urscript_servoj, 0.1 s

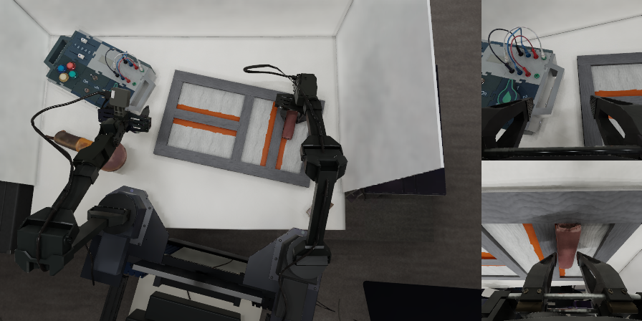R joints 12 49 -22 4 81 12, 449 -180 40, -34 1 -94, -1 -100 -1, 38. L joints 5 -20 59 -10 5 16, 335 323 199, 71 5 -70, -1 -100 -8, 67. Camera 85 -73 1202, 15 3 -99, 22 -98 0
servoj([0.2039, 0.8613, -0.3770, 0.0644, 1.4067, 0.2039]) # right
rq_move(110) # right
servoj([0.0936, -0.3562, 1.0289, -0.1791, 0.0948, 0.2805]) # left
rq_move(0) # left

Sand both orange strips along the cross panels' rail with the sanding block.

servoj([0.2136, 0.7983, -0.2530, 0.0682, 1.3582, 0.2081]) # right
rq_move(255) # right
